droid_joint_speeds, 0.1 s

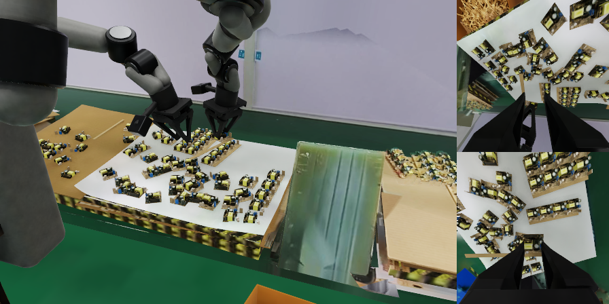R joints -68 46 -79 -86 33 40 -41, 465 -216 114, 7 18 -98, 91 -41 -1, 29. L joints -62 14 -78 -99 -52 -26 -60, 354 -156 144, 18 -25 -95, 36 92 -17, 33. Camera -343 -499 522, 83 27 -48, 31 -95 0

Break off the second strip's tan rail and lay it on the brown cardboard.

[-0.01, 0.00, -0.01, -0.01, -0.01, -0.04, -0.02, 1.00, -0.03, -0.24, -0.02, 0.23, 0.00, -0.03, -0.18, 0.62]
